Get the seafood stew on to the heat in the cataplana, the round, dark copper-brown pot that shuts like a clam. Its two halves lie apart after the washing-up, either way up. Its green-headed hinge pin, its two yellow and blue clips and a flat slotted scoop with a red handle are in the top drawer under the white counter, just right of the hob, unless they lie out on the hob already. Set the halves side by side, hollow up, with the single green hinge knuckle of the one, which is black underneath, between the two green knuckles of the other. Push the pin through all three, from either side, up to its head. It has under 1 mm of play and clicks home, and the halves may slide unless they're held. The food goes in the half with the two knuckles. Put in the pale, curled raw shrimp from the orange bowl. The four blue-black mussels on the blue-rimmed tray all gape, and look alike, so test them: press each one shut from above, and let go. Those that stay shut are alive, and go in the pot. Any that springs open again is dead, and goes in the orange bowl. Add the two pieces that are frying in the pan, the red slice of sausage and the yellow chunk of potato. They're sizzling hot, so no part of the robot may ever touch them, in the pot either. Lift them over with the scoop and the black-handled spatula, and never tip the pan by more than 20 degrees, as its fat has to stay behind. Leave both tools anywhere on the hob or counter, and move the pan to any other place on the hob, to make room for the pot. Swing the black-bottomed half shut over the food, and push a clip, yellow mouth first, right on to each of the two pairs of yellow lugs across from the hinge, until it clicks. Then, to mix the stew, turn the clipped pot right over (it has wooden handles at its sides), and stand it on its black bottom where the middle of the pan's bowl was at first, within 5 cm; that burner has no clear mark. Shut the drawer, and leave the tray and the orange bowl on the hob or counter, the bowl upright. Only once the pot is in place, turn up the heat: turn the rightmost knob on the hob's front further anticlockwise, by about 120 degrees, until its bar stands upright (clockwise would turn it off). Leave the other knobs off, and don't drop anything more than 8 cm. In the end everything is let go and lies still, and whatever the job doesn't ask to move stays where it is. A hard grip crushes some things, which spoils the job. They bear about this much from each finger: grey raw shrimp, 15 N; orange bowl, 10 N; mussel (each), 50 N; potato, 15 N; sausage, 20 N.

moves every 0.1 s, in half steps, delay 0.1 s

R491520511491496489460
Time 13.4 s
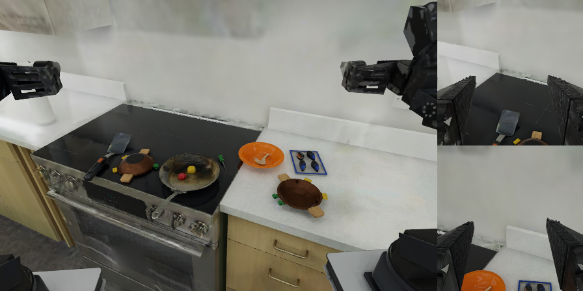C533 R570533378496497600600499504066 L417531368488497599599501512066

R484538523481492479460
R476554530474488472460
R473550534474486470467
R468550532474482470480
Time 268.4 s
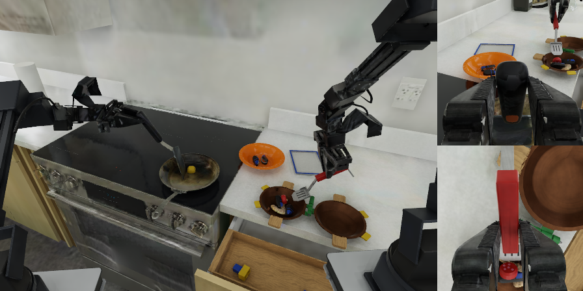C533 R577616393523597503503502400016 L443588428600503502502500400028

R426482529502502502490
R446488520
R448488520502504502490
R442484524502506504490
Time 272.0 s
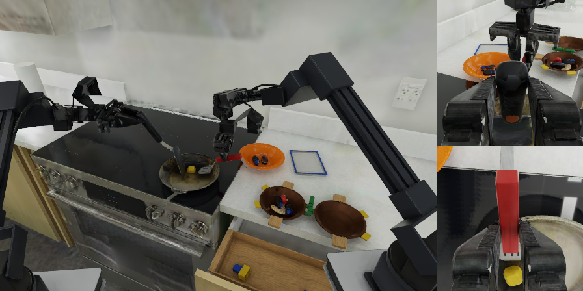C533 R506625423508600499470502405016 L443588428600503502502500400028

R498492500
R498492500
R498490500
R498490500
R496490500
R496490500
R498490502
R500492500
R498490502
R498488504
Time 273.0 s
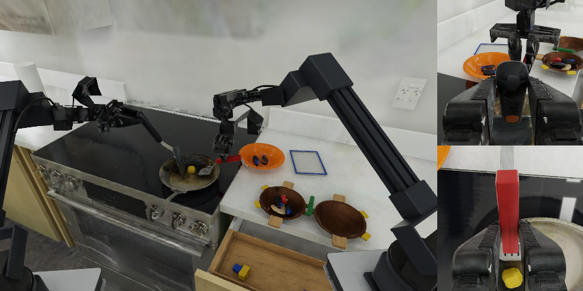C533 R506626422508600499470501405016 L443588428600503502502500400028

R498492504
R498494504
R498496502
hold
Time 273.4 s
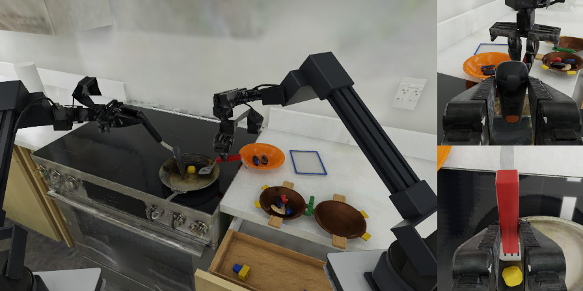C533 R505625423507600499470501405016 L443588428600503502502500400028

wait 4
R498512502498500502490 L502500502
R500524504496500504490 L502500504
R500526502 L500500504
R506530496496500502490 L502500506
R510528497 L500500504
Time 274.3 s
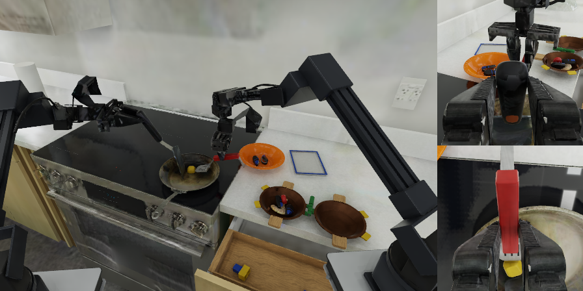C533 R503625424504600500469501405016 L443588428600503502502501400028

R512526497 L500504504
R514528495 L502508500
R514526495 L500506502
R512534503498492506490 L500508500
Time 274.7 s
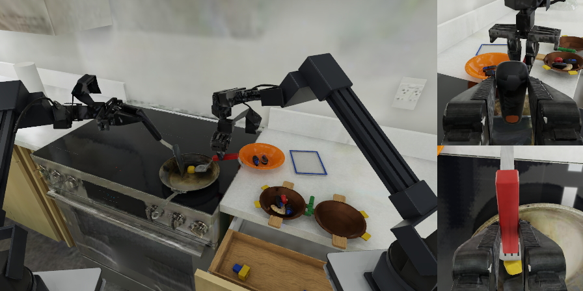C533 R502625424503600501470501404016 L443587429600503502502502400028

R509542513499486512490 L500508500
R507544517497482510490 L500510500
R509544519496484504490 L500510500
R500536522496482502490 L500504500
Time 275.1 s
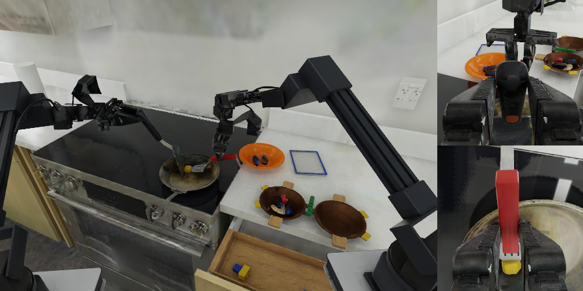C533 R501627427497600502480501402016 L443588429600503502502501400028

R496534522498480502490 L502502498
R487530511496488502490
R482528503496496500490
R474526496 L504502498
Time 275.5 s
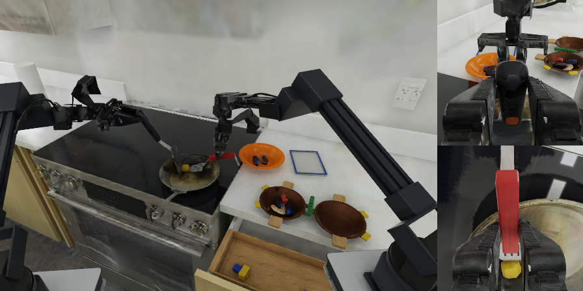C533 R499629431496600502487501401016 L442588429600502502502501400028

R467524492 L504502498
R467522488 L506504498
R469520484 L506502498
R469520482 L506500498
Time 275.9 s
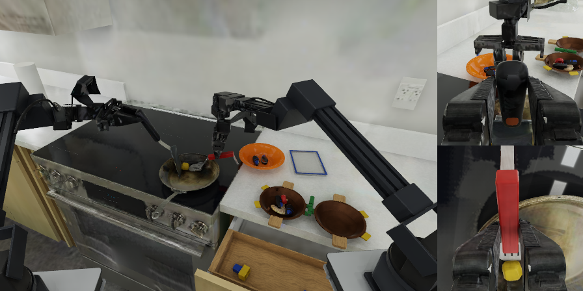C533 R499629433497600501486501401016 L442588429600502502502501400028

R469522480498494502490 L504498498
R477524480499494512490 L498486498
R499530486499498520490 L490478499
R516522497500500524490 L484470499
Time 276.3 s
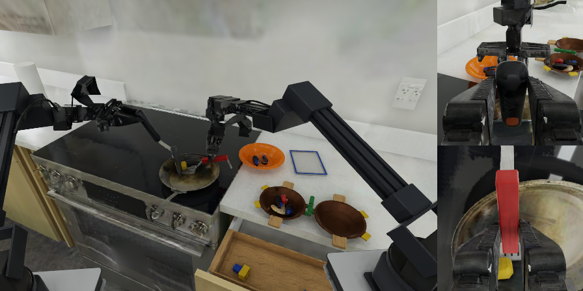C533 R494633429489599501489500401016 L442588428600502502502500400028

R518516499502502526490 L478462500
R520510503504502528490 L472456502
R522512504502502528490 L468448506
R524492504501504520490 L471452506506496500490
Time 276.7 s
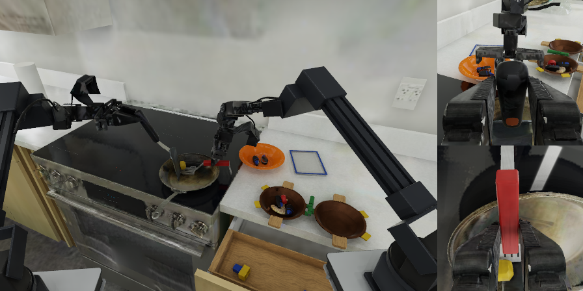C533 R495635429473596503490500400016 L441586427600502500500497400028

R526476504499504510490 L473458508508496501490
R522466506 L479464507508496501490
R518480503 L481468507508496501490
R518486501 L481468507508496501490
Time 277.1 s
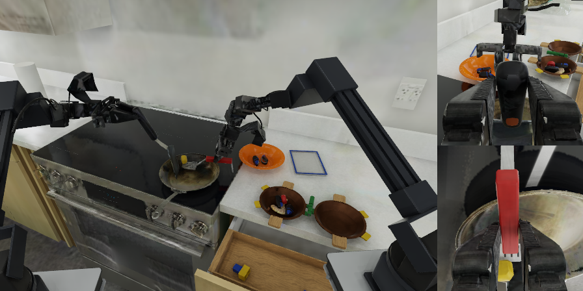C533 R497630430470595503489500401016 L440585428600502500500497400028

R518488499500502502490 L481470507506496500490
R520486501 L483474507506496500490
R518484503 L490482505
R520486503 L496492502
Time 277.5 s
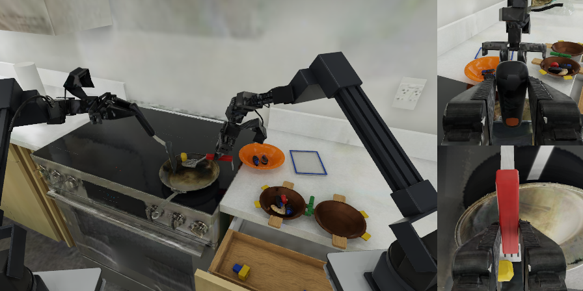C533 R497627429469595504489500401016 L438581428600503502502500400028

R520488503
R520492503
R520498503
R518502503
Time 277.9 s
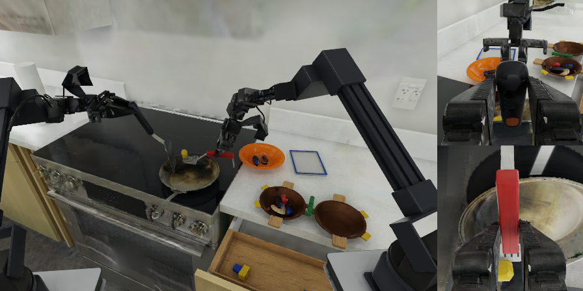C533 R498625429469595504489500401016 L438581428600503502502500400028

R516504501
R516504503
R516504503
R514504501
R512502503
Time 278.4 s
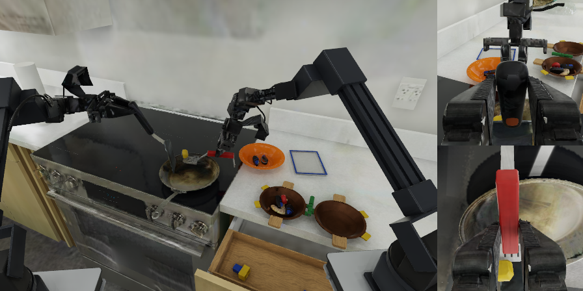C533 R499625429469595503489500401016 L438581428600503502502500400028

R508502503
hold
hold
hold
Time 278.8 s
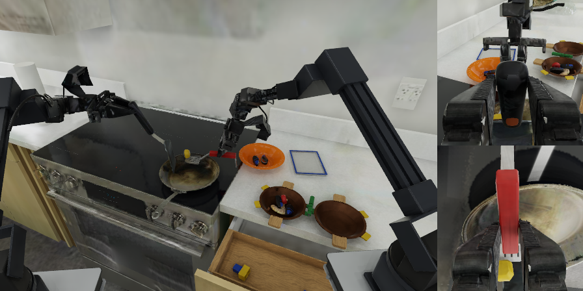C533 R500625429469595503489500401016 L438581428600503502502500400028

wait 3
R500504498504500506490
R500508498507500515490
R502512500509502517490
R506514502509504519490
R506514500509504519490
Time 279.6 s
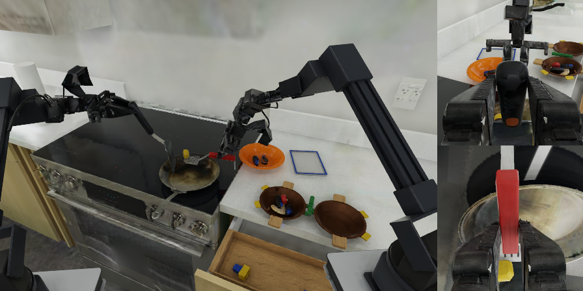C533 R500627429459591508489504401016 L438581428600503502502500400028

R504514498509506519490
R502514498507506519490
R502516498507506519490
R504512498503504510490
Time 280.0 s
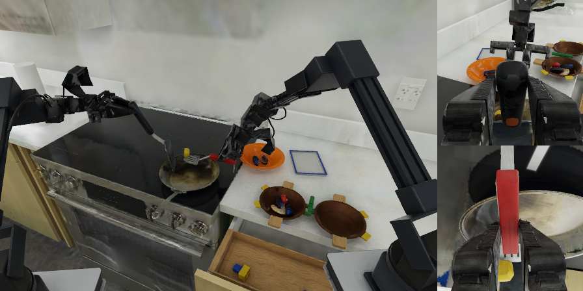C533 R500629428450585513487508401016 L438581428600503502502500400028

R504506500502504504490
hold
hold
hold
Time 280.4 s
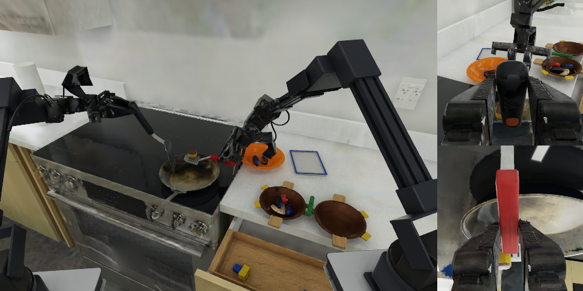C533 R500629428449585514486508401016 L438581428600503502502500400028

R500504498
hold
R500504498
hold
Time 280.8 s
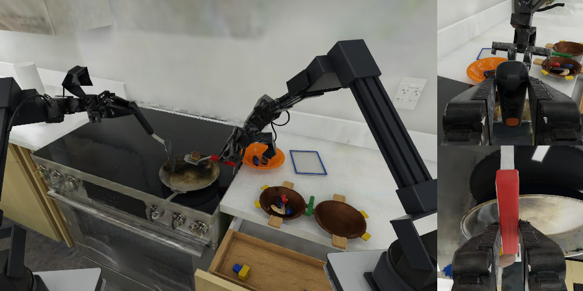C533 R500630428449585514487508401016 L438581428600503502502500400028

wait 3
R527490490500498498490 L500470500500500504490
R552482478498498496490 L500442500499500508490
R562476480 L500430500501500510490
R570476479498498496490 L500440502505496518490
R572478473496496496490 L500458500504496526490
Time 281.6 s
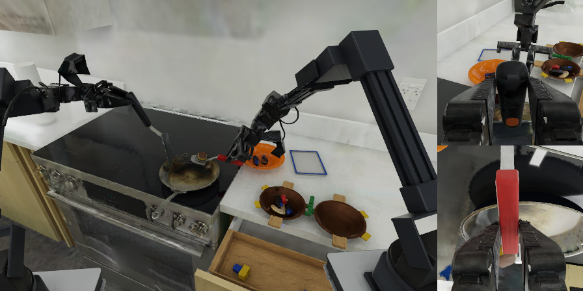C533 R509626425451586513488508401016 L438571428600509502502502400028

R568478471496496496490 L502464500504496528490
R572482469496498494490 L502468502506496531490
R575486467498496494490 L504470502506496532490
R568488469498496494490 L506474502506496531490
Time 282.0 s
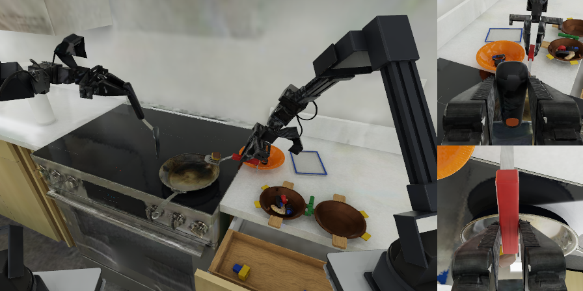C533 R521623420453588511491508401016 L436565429596527507505506400028

R572490469496498494490 L504490502504496532490
R577494467496496494490 L498506504501494538490
R558496474496496496490 L500512506500494528490
R560500472496498496490 L500516506500494528490
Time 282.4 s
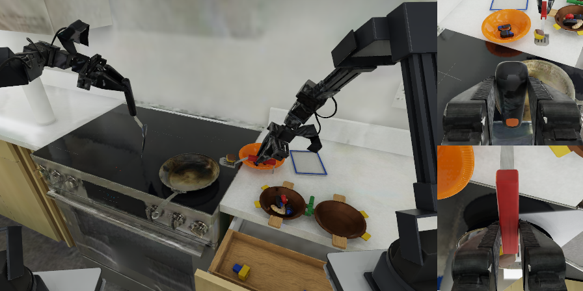C533 R534620415456589510493507401016 L435564429589545511507510401028

R567500467496496494490 L500524504498494532490
R558500470496496494490 L502520504500496530490
R566502469494498494490 L500526506500496530490
R571502465494496494490 L498532506500496534490
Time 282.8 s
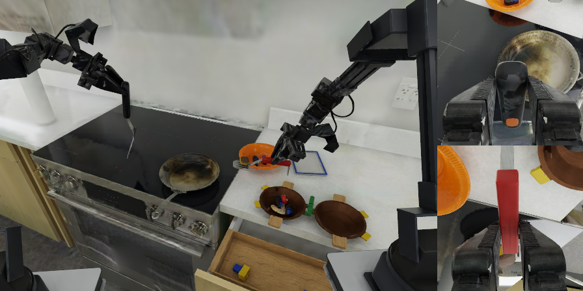C533 R545619410459591508496507400016 L433569430577562514509511401028

R562502468494496496490 L496530506498496530490
R568504469494496494490 L496536506500498534490
R573506465496496494490 L491548507499498538490
R556506470496498496490 L495538508498498530490
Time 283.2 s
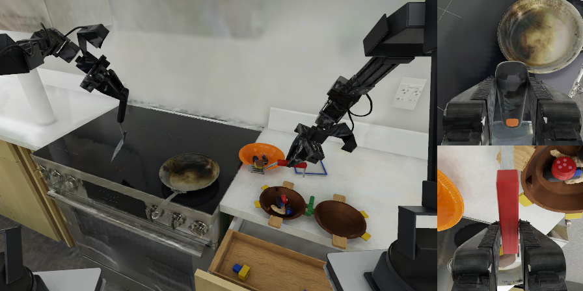C533 R555618406462592506499506400016 L431574430564575514508512401028

R560508470494498496490 L495538508498500528490
R565510467494496494490 L491546507500500530490
R565510465494496496490 L491548509500500530490
R571514465494498496490 L493550508500502530490
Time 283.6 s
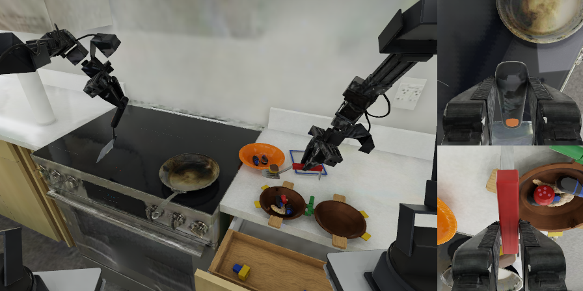C533 R566619402465593505500505400016 L428581431550585514506513401028

R573518463494498496490 L493554508500502532490
R571518463496496496490 L491556507498502532490
R573522461494496494490 L489566509497506536490
R575524461495496492490 L485578509499508540490
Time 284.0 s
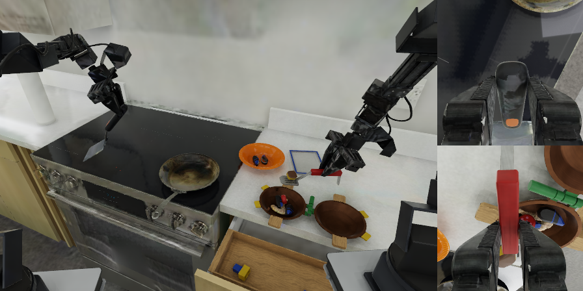C533 R579620397468595503503504400016 L425587432533593515502515401028

R552520470494498496490 L492572505498506530490
R526520476495500484490 L492578505496508532490
R507522480496500470490 L485586507497510538490
R489512485497498464490 L481596509497514544490
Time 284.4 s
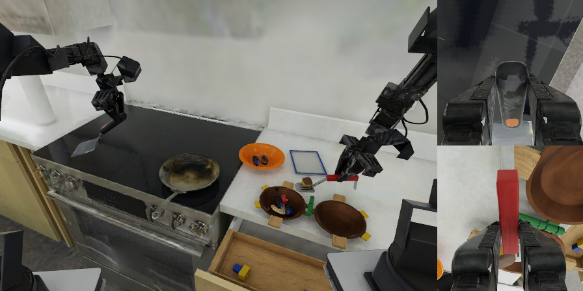C533 R587622393481598502502503400016 L421598434510598514493515401028

R477498490499496464490 L483598509497518544490
R475490492498496466490 L483598507497520544490
R477490490498496466490 L481598507499522544490
R479490488496494466490 L481598507499526544490
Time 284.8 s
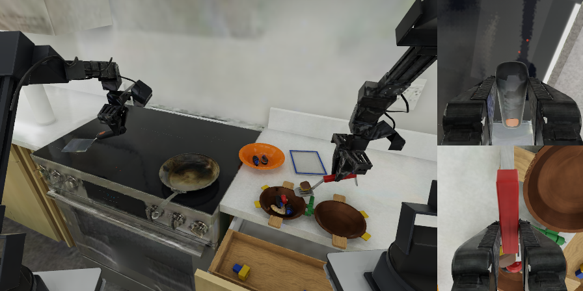C533 R583619393502600503501503400016 L417610436486598515479512403028

R479490488496494466490 L483596507499528542490
R479490490497494464490 L481596507497530542490
R479488488497496464490 L481596507497532540490
R487496489496496476490 L486594505497534538490
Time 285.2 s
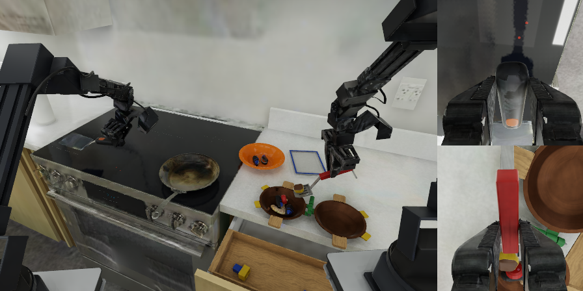C533 R579615393521598504502504400016 L412623438466592519461505408028

R495502492495496488490 L488590505497534536490
R503510492494498496490 L496568502496524524490
R503510490 L502562500497516514490
R503510492 L504560498497510508490
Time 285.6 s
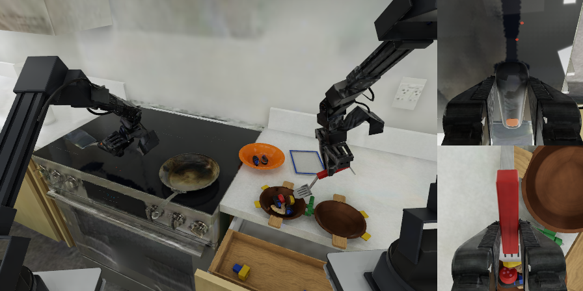C533 R579615393524597504504503400016 L410632439458588524450500413028

R502510494 L506562496496508506490
R502510494 L506556496496506504490
R500510494 L504546500498504504490
R500510494 L504538504500504504490
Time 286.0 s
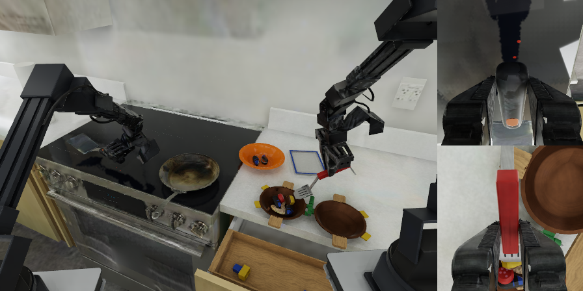C533 R579615392524597503504502400016 L410638438457587523449498414028

R500506496 L504538502
R500504498 L506536500
L506536502500504504490
L506534502500506504490
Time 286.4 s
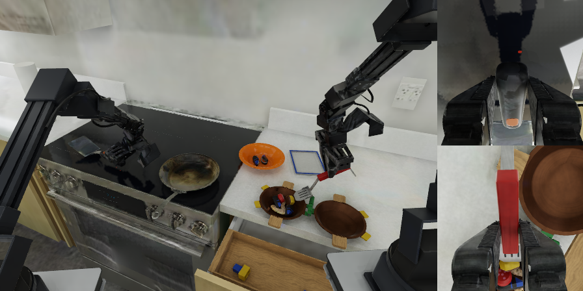C533 R579616392525597502504501400016 L409640438457587523449497414028

L504528500
L506522500
L506522498
L506522498
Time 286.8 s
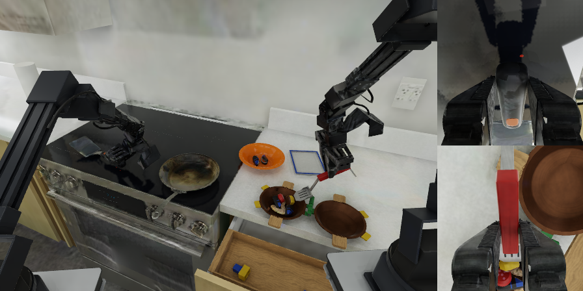C533 R579616392525597502504501400016 L409641438457587524448498415028

L506520498
L506514500
L506508502
L504504502
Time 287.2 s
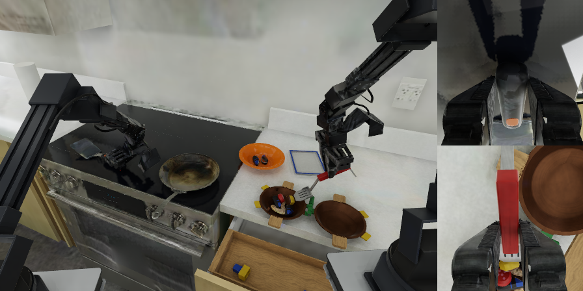C533 R579616392525597502504501400016 L410644438456587524447496415028

hold
hold
hold
R507474509502502504490 L502500500500500500516
R517446517503504508490 L502500500500500500516
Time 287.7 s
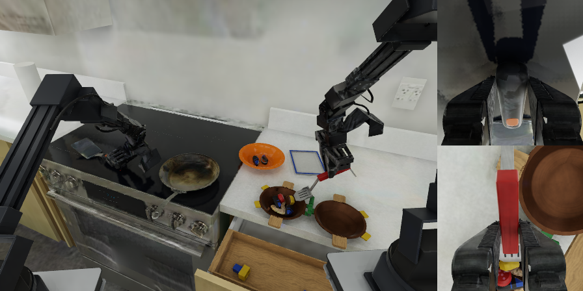C533 R579615392523597501504500400016 L410644438456586524447497415034

R520438522505504508490 L500498500500498500513
R535464539505508516490
R544494551500510524490
R548510552500514524490 L498502498
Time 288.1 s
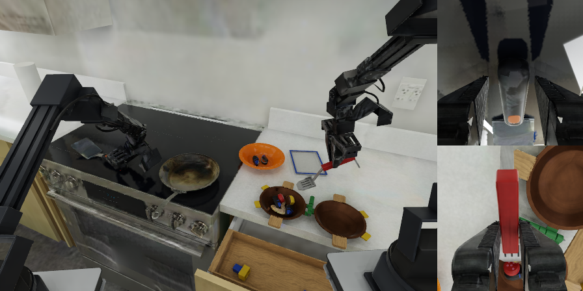C533 R585610399513599501500501400016 L410643439456586524447497415042

R547528548500512526490
R545536549500508528490
R541540547500506530490
R541548543502506530490 L515478487
